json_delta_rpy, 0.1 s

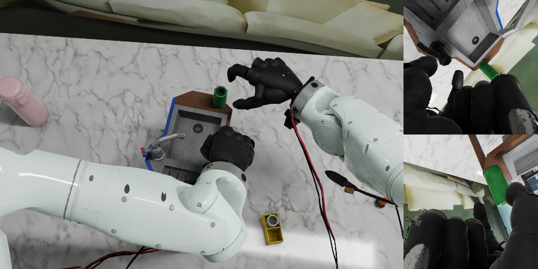R 571 -74 296, -23 84 -48, -96 -27 0, 44, tips 5 -121 193, 7 -173 190, -10 -138 116, 10 -132 107, 20 -121 92. L 413 -52 308, 0 0 -100, 99 -13 0, 36, tips -7 132 193, -3 178 198, -10 135 108, 3 134 100, 19 124 93. Camera 168 -31 1122, 34 3 -94, 8 -100 0

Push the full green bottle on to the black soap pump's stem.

{"right": {"position": {"x": -0.4, "y": -0.9, "z": -3.8}, "rotation": {"roll": 3.9, "pitch": 0.9, "yaw": -0.2}, "grip": 0.51}, "left": {"grip": 0.36}}
